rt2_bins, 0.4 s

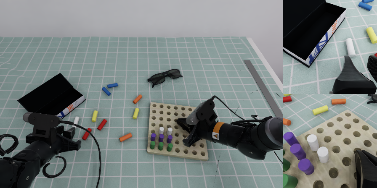R 331 -114 25, 58 60 -55, 71 -70 -1, 0. L 294 246 43, 78 -12 -62, -16 -99 0, 30. Camera 25 32 554, 63 -2 -78, -2 -100 2

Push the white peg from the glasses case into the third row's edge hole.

0 128 128 128 128 128 128 255 135 127 125 128 128 131 177
